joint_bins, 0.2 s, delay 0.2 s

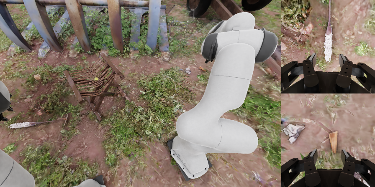R joints -37 48 -20 -81 32 128 -117, 484 -857 131, 18 2 -98, 4 -100 -2, 51. L joints -8 27 38 -116 -13 145 96, 551 603 180, 5 20 -98, -96 28 1, 50. Camera -1 -1 802, 51 -22 -83, -40 -92 0

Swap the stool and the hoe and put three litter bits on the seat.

128 129 128 129 128 128 129 153 128 128 128 128 128 128 128 150
